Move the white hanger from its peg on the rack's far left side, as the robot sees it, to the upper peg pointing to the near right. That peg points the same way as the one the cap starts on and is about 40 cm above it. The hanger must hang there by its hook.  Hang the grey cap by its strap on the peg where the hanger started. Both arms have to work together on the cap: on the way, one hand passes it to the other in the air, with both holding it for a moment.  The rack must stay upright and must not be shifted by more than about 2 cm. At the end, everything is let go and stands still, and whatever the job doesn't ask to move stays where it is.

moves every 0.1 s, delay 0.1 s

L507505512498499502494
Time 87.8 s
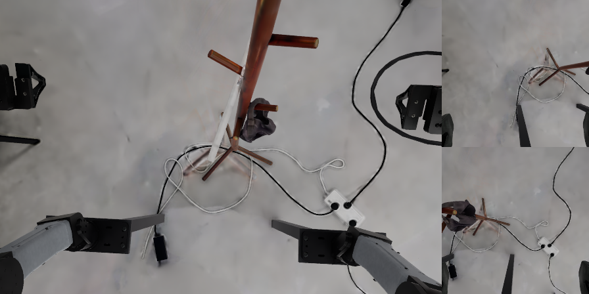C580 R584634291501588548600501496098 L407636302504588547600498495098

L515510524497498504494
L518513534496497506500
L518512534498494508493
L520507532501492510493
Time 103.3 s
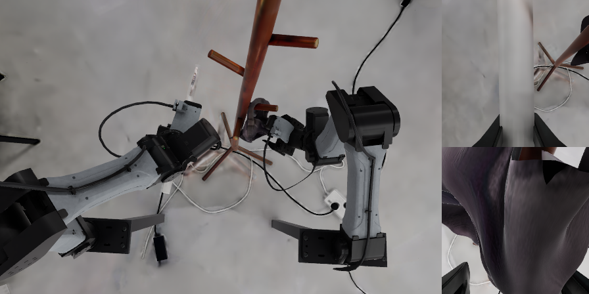C580 R534756307435567537540488591067 L471705292497586550595518476020

R500505506502501499483 L520486477496504500490
R500505506502501499483 L519483471496506502490
R500505504501500499491 L520482463495508504490
R500503502 L519484475497506501490
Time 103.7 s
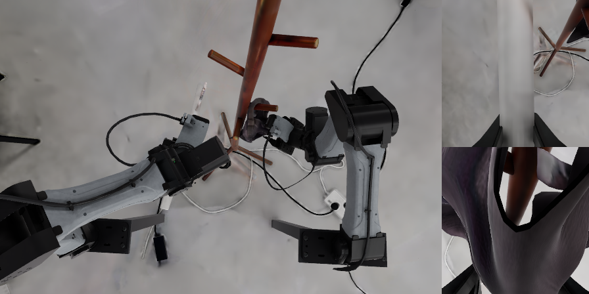C580 R535757308436567538540487591050 L474701281495589545592522469020

R500501502500500499460 L518483476497506501490
R500501500500500499460 L516480471497508503490
R500500500500500500461 L518476465497510504490
R500500500500500500464 L518481475498507501490
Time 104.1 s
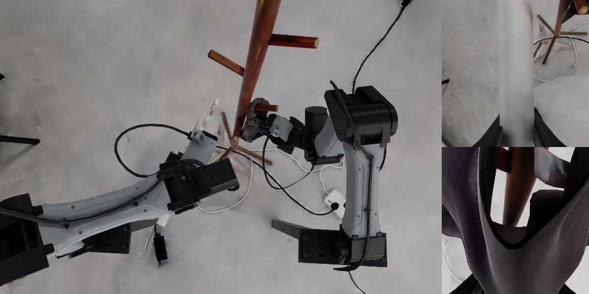C580 R535758309436567538541487590036 L476697273493590543589525462020

R500500500500500500465 L517479477499507501490
R500500500500500500465 L515476473500508503490
L517471467500511504490
L517477478501508501490
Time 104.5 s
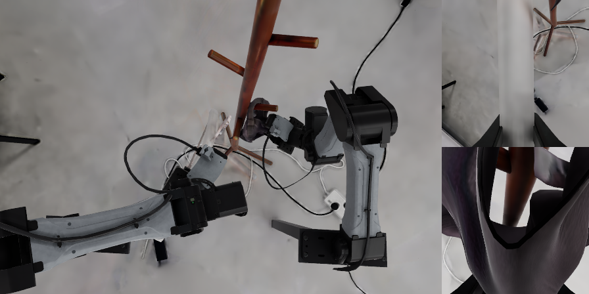C580 R535758309436567538541487590035 L479691264493591542583528453020

L518475482503508501490
L518471480504509502490
L522466476506511503490
L519477484505508501490
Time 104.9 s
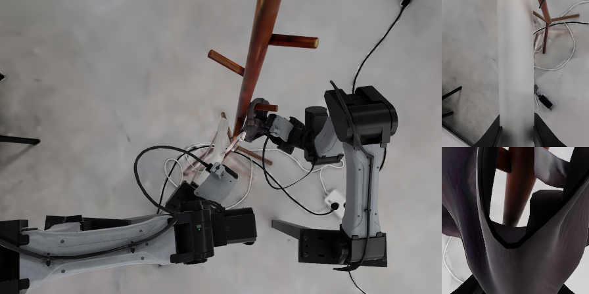C580 R535758309436567538541487590035 L483682256496590544578530445020

R502497499 L521479490507506501490
R504495499 L524478493509506502490
R506492499 L532471492511508500490
R508489499 L537471496512507498490
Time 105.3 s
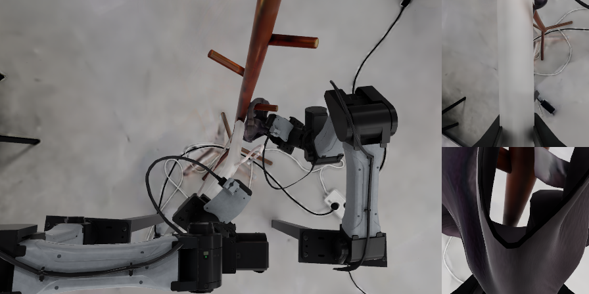C580 R535758309436567538541487590035 L489673252501588548574532440020

R509487498 L538473501513505497490
R511484499 L539476505514504497490
R510485501 L527485505511503499490
R512483501 L527486508511502498490
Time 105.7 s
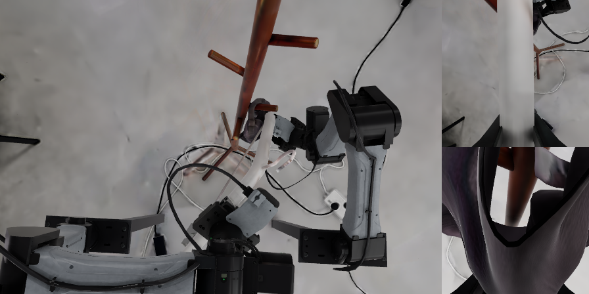C580 R536756308437568537540488591035 L502664251511581557573532440020

R513482501 L531484512512501497490
R516479501 L539481515513500495490
R512482502503499502490 L529487512511501498490
R514480501503499502490 L528489516511500497490
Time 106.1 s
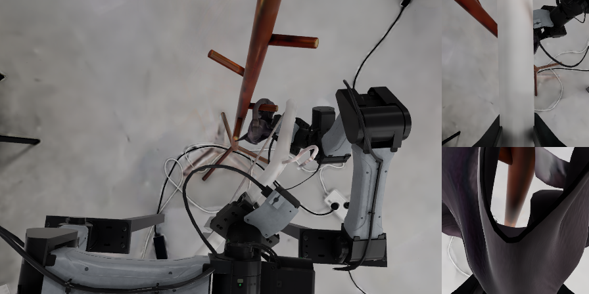C580 R539755307437569536540488591035 L510659253516576563576531443020

R517478499503499502490 L530488521511499496490
R521475499503500502490 L536486527512497494490
R515478502504500502490 L525491522510498498490
R516478501504499503490 L523492525510498498490
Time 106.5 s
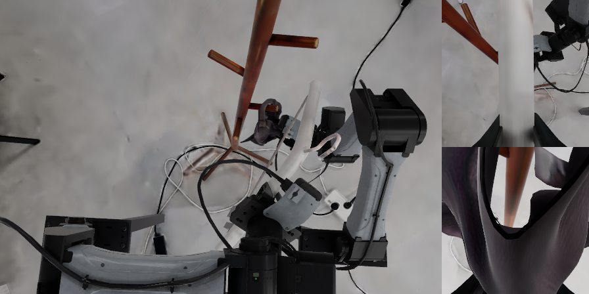C580 R544751305438570536540489591035 L521654259522569569581527448020

R518476498504499503490 L525491529509497497490
R523473497504499503490 L529489535510496495490
R517476501505499502490 L520495527508497498490
R517476501506499502490 L517497528508497499490
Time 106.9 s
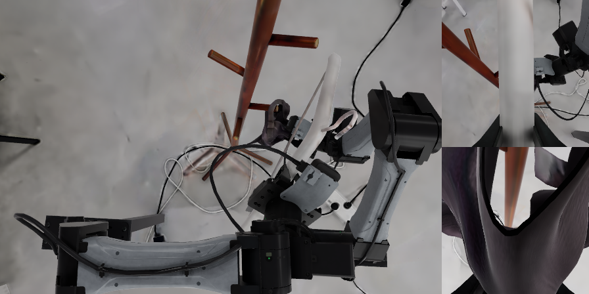C580 R550748304438570536541490591035 L528650268525562574586521453020

R519475498505499503490 L518495531507497498490
R522473496505499503490 L520493537507496496490
R515477500506498503490 L516494542506496496490
R506481502507497503490 L514494543506497496490
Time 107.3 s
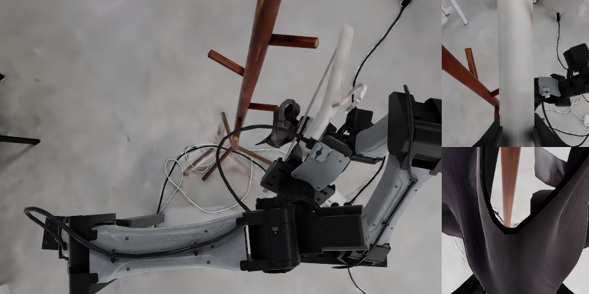C580 R557744302438570536542490590035 L534647278528557578590513458020

R500486501505497503490 L511497534505498499490
R500486502505498503490 L510498534503499500490
R500486502504499503490 L512498535503501498490
R500486503504500504490 L511501527
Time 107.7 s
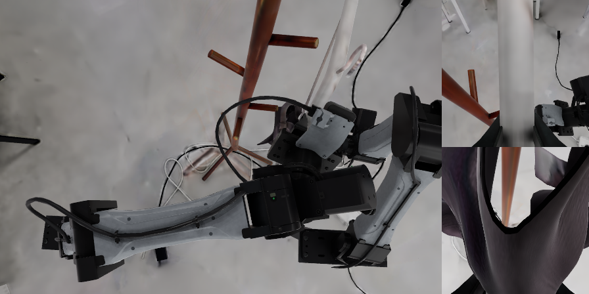C580 R556743302438569536540488591035 L537643291530551581592506462020

R500489502503500503490 L506502528501503500490
R500494499 L507502529500504499490
R499497498 L497509529499504500490
L486518525499504503490
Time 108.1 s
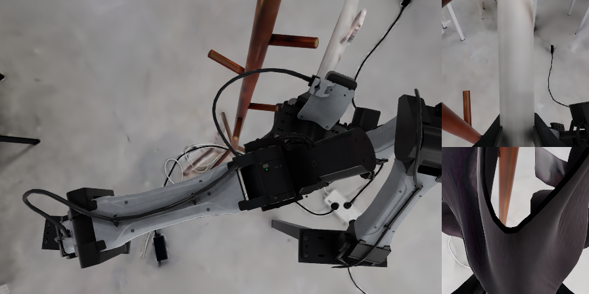C580 R556741303436567538540487591035 L538640300533547582593499463020

L476526515498504505490
L474519507499505504490
L480508502500504503490
L483505500500504502490
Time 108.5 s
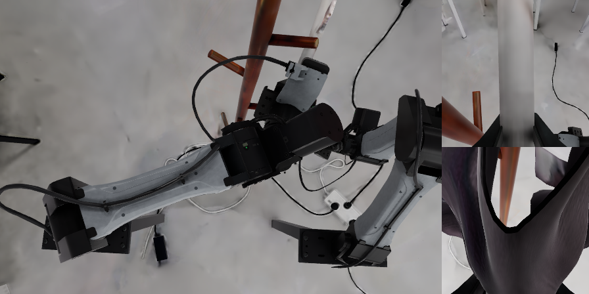C580 R556740302436567538540487591035 L529648308532548581593500463020

L487507499500504502490
L487512499499503503490
L492509499499503503490
L493507499500503502490
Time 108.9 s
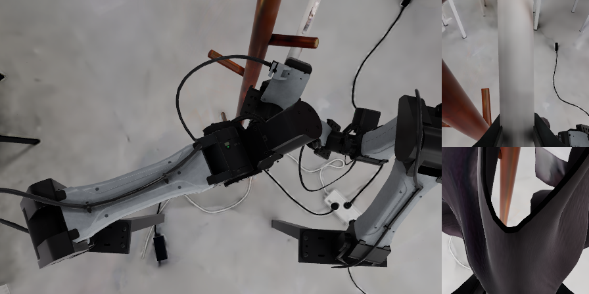C580 R556740302436567538540487591035 L525650308533548581593500462020

L494504498500503502490
L493504498500503502490
L494503499500502502490
L494505499500502502490
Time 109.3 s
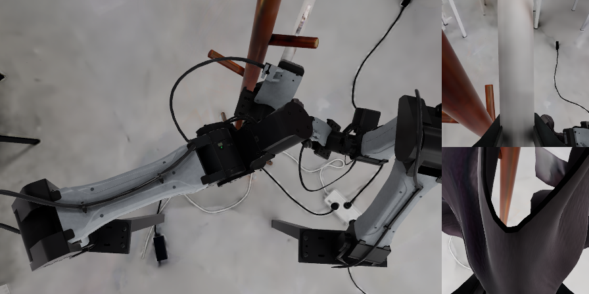C580 R556740302436567538540487591035 L523652308533548581592500462020

L494505499500503502490
L495504499500503502490
L497501499500503502490
hold
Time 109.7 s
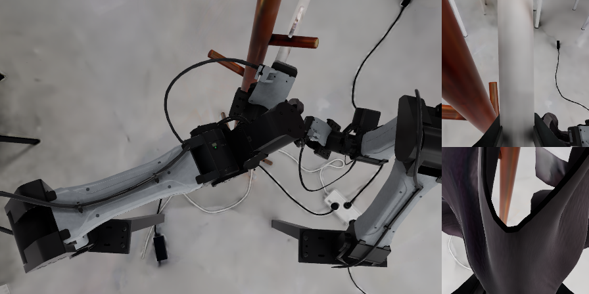C580 R556740302436567538540487591035 L521654309533548581592501462020

L501499498
L501500498
L501500498
hold
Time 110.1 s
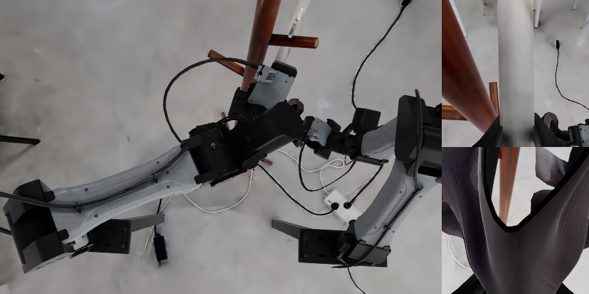C580 R556740302436567538540487591035 L521654309534548581592501461020

hold
hold
hold
hold
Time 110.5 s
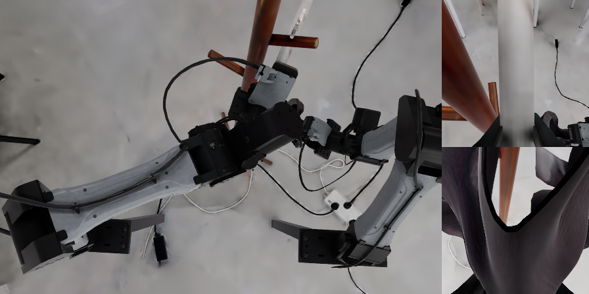C580 R556740302436567538540487591035 L521654308535548580591502459020

L494505498
L489510496
L485513495
L485513495
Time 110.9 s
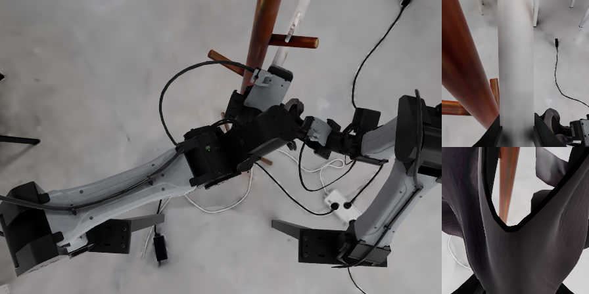C580 R556740302436567538540487591035 L518656307535548580591502459020

L488513496
L492512497
L494510498
L496509498
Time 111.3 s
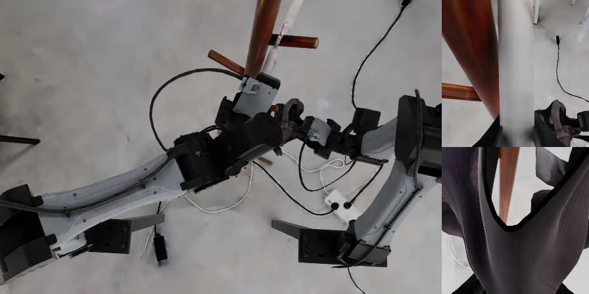C580 R556740302436567538540487591035 L515660306535549580591502459020

L496510499
L497510499
L498507499
L498504500
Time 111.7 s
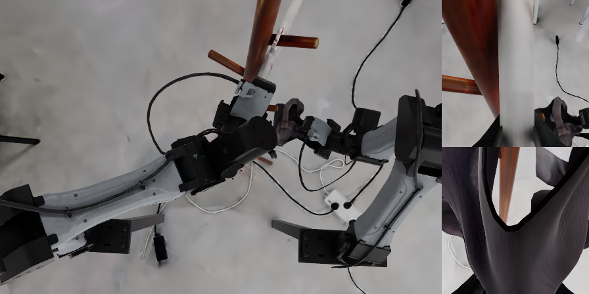C580 R556740302436567538540487591035 L514663305536549580591502458020

L499502501500498500535
L499501501500498500535
L499501501500498500525
L499503501
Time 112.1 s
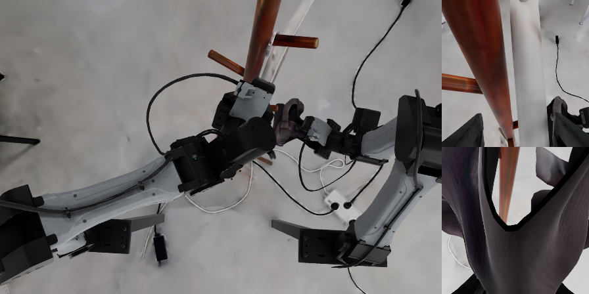C580 R556740302436567538540487591035 L513663305536548580591501459053

L500503501
L500504500
L501503500
L501504500
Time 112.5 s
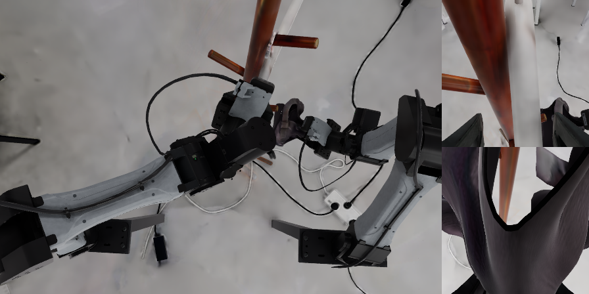C580 R556740302436567538540487591035 L513663306535548581592501460053

L501504500
L501504500
L497496487
L492488475
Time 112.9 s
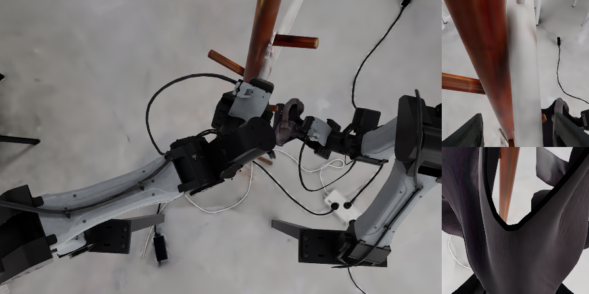C580 R556740302436567538540487591035 L512664305533549580592502460053

L493484478
L492475474502501496500
L487477472501501498500
L490483480497506502500
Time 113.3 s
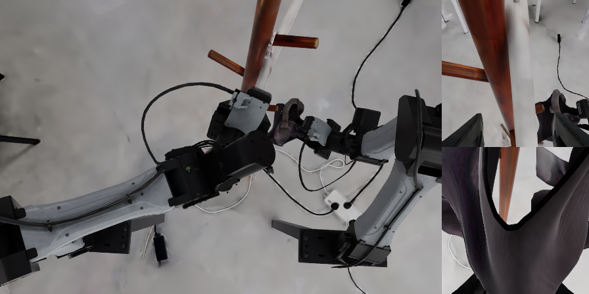C580 R556740302436567538540487591035 L510658297534550580591503459053

L495485493494512504500
L501489504492518505500
L506486509492523503500
R500497485499495497490 L509485506493525502500
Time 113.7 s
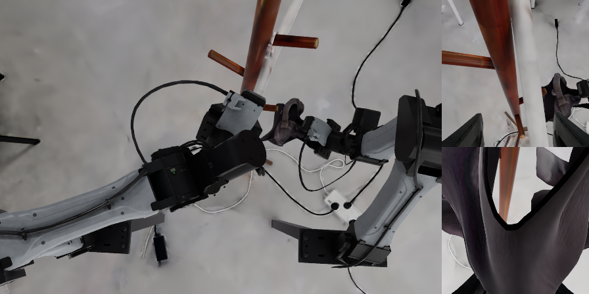C580 R556740302436567538540487591035 L507658297536557573588506452053

R500494471498490494490 L509486502494526501500
R501492464499487491490 L510487499495525500500
R499493463502483490490 L508488498496527499500
R497495461502480489490 L507488498497528498500
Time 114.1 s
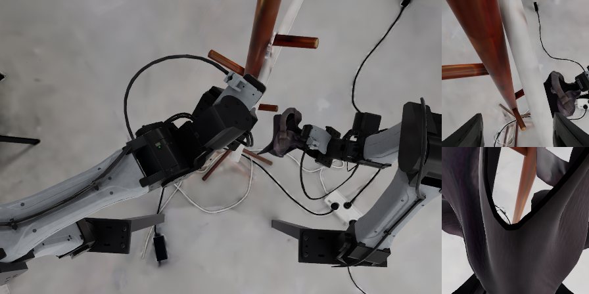C580 R555737292436572528530490595035 L507658301548565559575504434053

R497498469502482491490 L506487496498524498500
R493498470503480491490 L505488495499526496505
R488498468503476491490 L504488495500529495505
R483495465501473491490 L501491495501532493500
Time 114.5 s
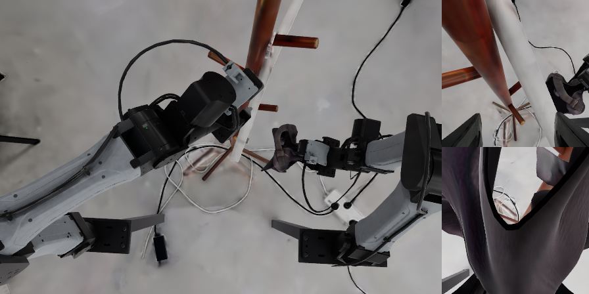C580 R554735284438576519515488598035 L506659302556568547564501423056

R482495469501472491490 L500494492502534492500
R481492473502472492490 L498500487503535492500
R480489475501472492490 L496508484504535492500
R479483475500473492490 L494512482506535491500
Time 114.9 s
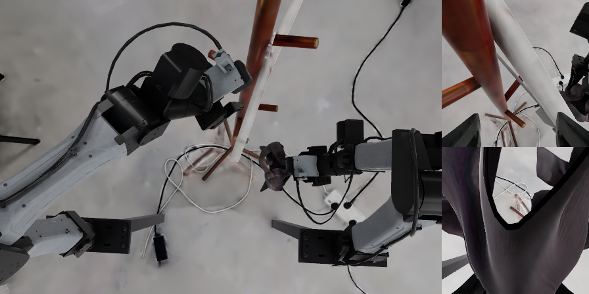C580 R547732274441581501486489598034 L503659305569565531543498410057

R479479479501473492490 L492514481507535490500
R480474485502475493490 L490517479508533489505
R480472488502476494490 L490519478509531488505
R485478493502482495490 L493516478507526490500
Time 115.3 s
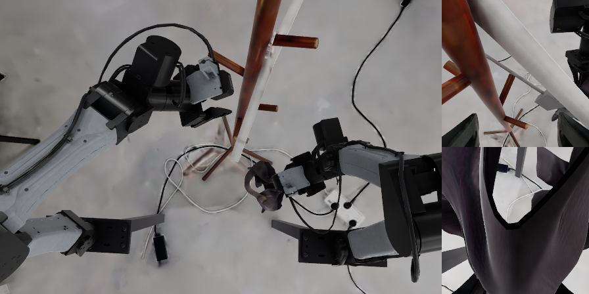C580 R539724264450585481459496591034 L499665304580557515518501402061

R486477492502483495490 L492519475508525491500
R486474489502482495490 L491524475509524490500
R485475490502483496490 L489527476507522491500
R484474492504483496490 L489529472507521492500
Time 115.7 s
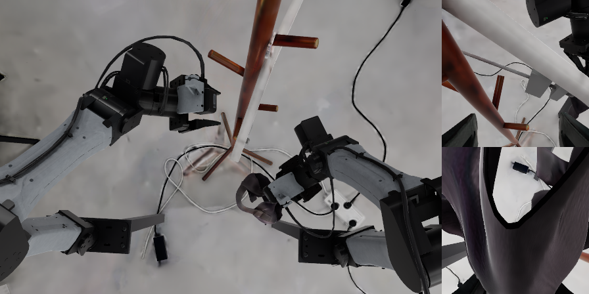C580 R533714258460587471441499580034 L494673300587550502497509400062

R484474490503482495490 L489529468509521491500
R484473489503483496490 L488530466508521491500
R483475492504484497490 L488528462508521491500
R482476492505484497490 L489525459508520490500
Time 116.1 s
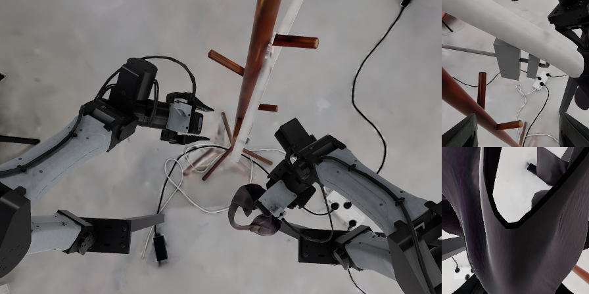C580 R529707253468588465428501569034 L491682294588546493484516403062

R481475492505483496490 L489523455509520489500
R486482497504489497490 L493514466506516491500
R483485499505489498490 L493510464506516491500
R480485497505488498490 L493508460506516490500
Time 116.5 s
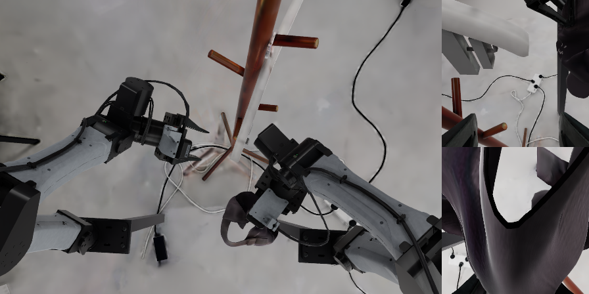C580 R523700250477590464417501556034 L487689283589542482470525408062

R475482494506485498490 L490512451506518489500
R481488497504489498490 L494505462506515490500
R478492497504489498490 L495498461507515488500
R474495496505488498490 L495496456507516487500
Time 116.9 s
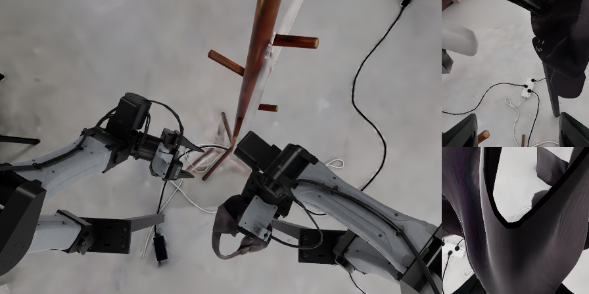C580 R516694248481592466410498544034 L484694273588539474461530413062

R469494495506487499490 L494496450506517487500
R476495497504490498490 L496493459506515488500
R486498501503494498490 L496490465505513488500
R494501502502497497490 L496490467504512489500
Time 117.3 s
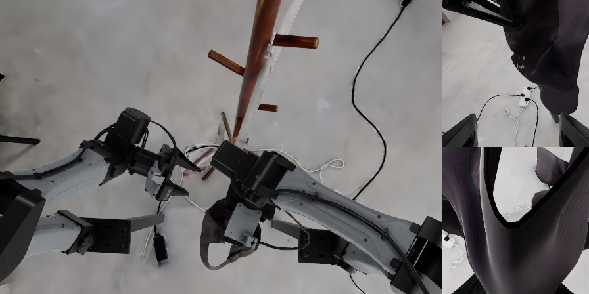C580 R509692246483593468406495534034 L482695263587536466453536419062

R497502502501498497490 L496491468502511489500
R497501502501498497490 L496491471502510490500
R496501502 L496491474501509491500
R496501502 L497491477501508491500
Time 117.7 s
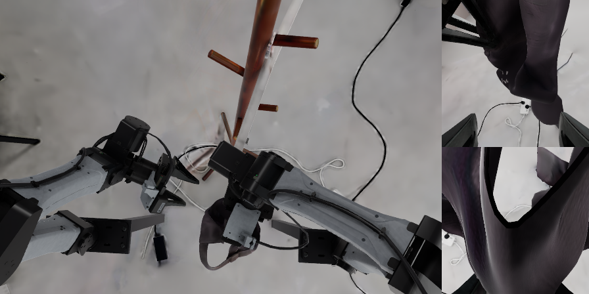C580 R508692246484594469406496533034 L480695256586532460449542425062

R497501501 L497492479500508491500
L497492479499507492500
L497492479499507492500
L497492479499507493500
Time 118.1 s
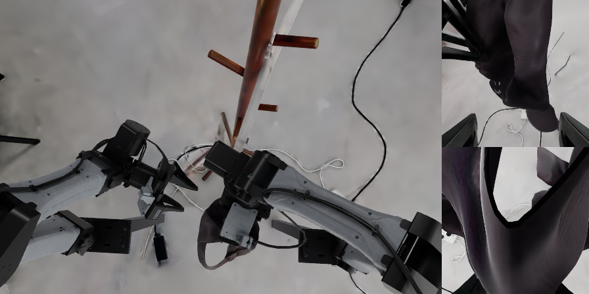C580 R507693247486594469405497532034 L480694252585531457447544427062

L498492483499506493500
L498492486499505493500
L498493488499504494500
L498493489498504494500
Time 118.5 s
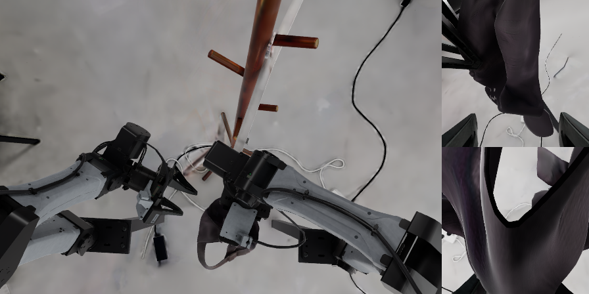C580 R507693247486594469405497532034 L479694251584530455446545429062

L499493489498503495500
L499493489498503495500
L499494491498503496500
L500496495498502497500
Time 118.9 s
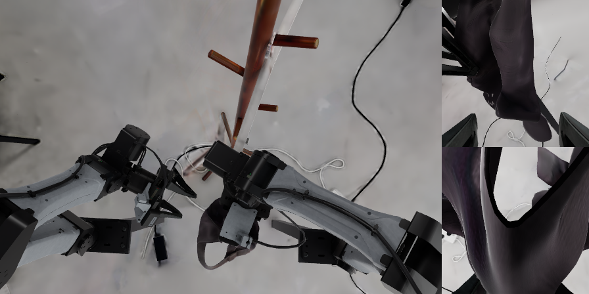C580 R507693247486594469405497532034 L479693249584527453446546430062

L500498497
hold
hold
hold
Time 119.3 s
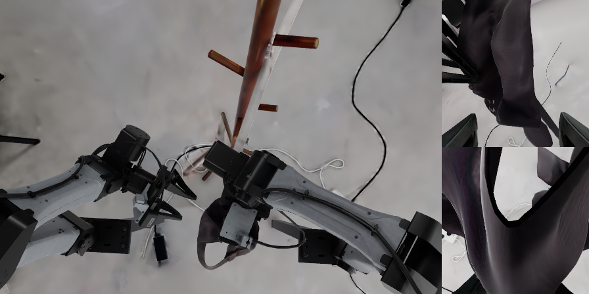C580 R507693247486594469405497532034 L479692248584525452446547430062

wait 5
L508505496500501500500
L517508491500502499500
L513507491496500502500
L511510491490498507500
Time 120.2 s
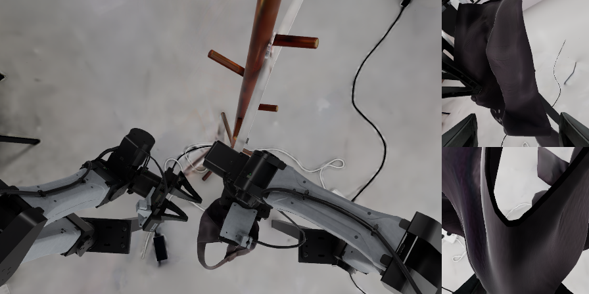C580 R507693247486594469405497532034 L483693245583522450447555436062

L513509494492498506500
L514510495493498506500
L508508498493497507500
L507507500494496506500
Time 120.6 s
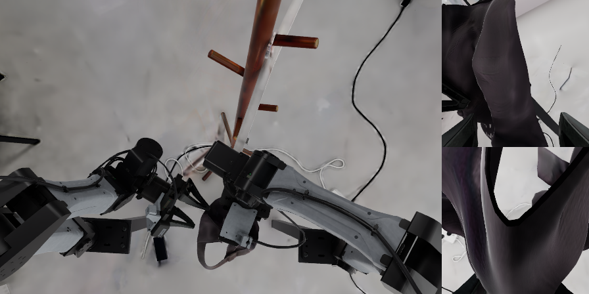C580 R507693247486594469405497532034 L487695242582522447444552435062

L508505501497497504500
L509506499497497504500
L507504501497497503500
L507504502497496503500
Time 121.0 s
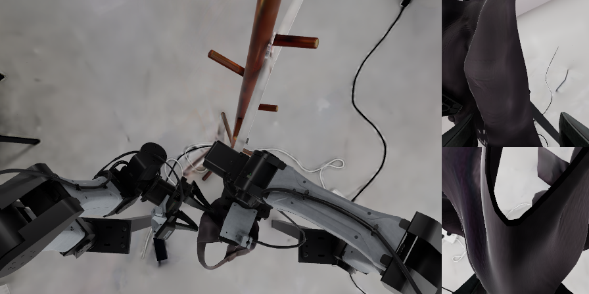C580 R507693247486594469405497532034 L489696241582522447444551435062

L507504501498496503500
L508505500498497504500
L506504502498496504500
L505503505499496502495
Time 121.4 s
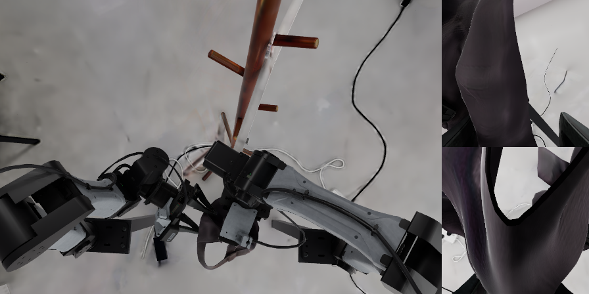C580 R507693247486594469405497532034 L490696240581522446443549434062

L504501506500496502495
L502502504499497502500
L503501504500497502500
L503500505
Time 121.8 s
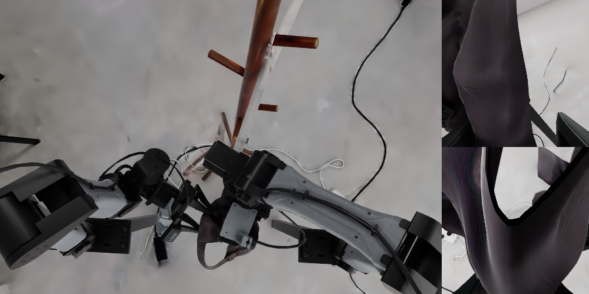C580 R507693247486594469405497532034 L491697240582523447443548433058

L502500504
L502499504500498500495
L502498503500499499495
L501498502500500499490
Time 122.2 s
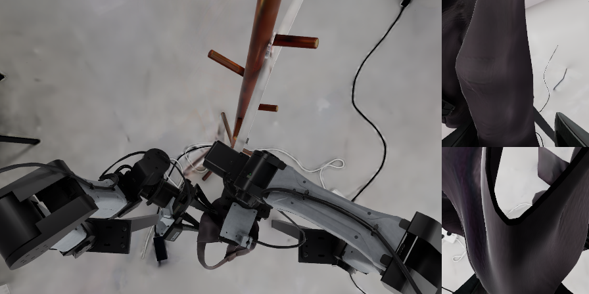C580 R507693247486594469405497532034 L491697241583524449444548432054

L500500501500500500490
L500500500500500500490
L500500500500500500490
L500500500500500500490
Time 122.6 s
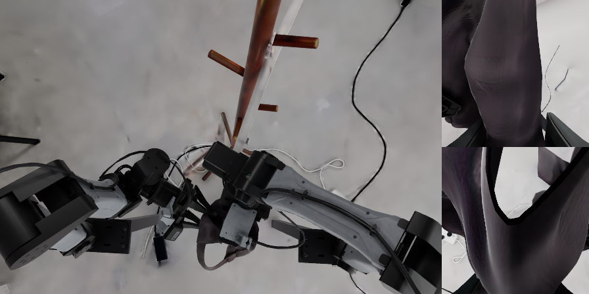C580 R507693246487594468405497532034 L492697241583524449444548432040

R501500502 L500500500500500500490
R501500502 L500500500500500500490
L500500500500500500490
L500500500500500500490
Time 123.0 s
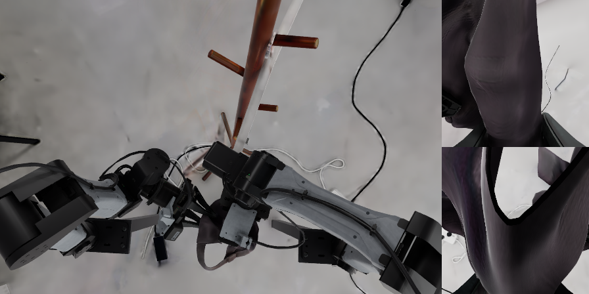C580 R507693246487594468405497532034 L492697241583524449444548432035

L500500500500500500495
L500500500500500500495
L500500500500500500495
L500500500500500500505
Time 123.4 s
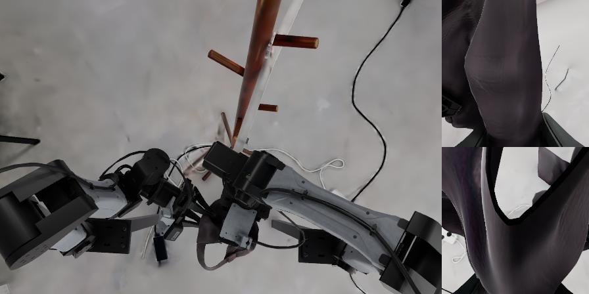C580 R507693246487594468405497532034 L492697241583524449444548432035

hold
hold
R501500500500500500530
R501500500500500500530
R501500500500500500524
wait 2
